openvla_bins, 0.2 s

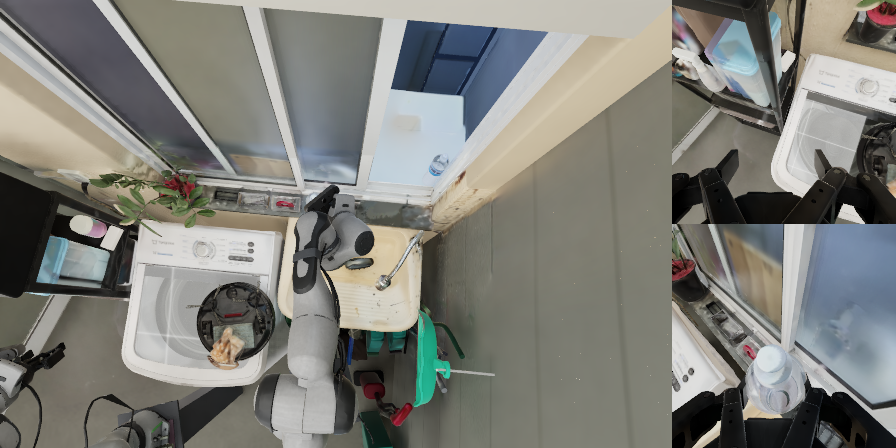R -71 -76 1253, -42 -37 83, 77 -62 12, 58. L -846 366 1057, -11 -23 97, 98 -21 6, 88. Camera 1496, 0 -23 -97

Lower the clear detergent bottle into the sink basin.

127 128 119 128 128 128 53 128 128 128 128 128 128 255
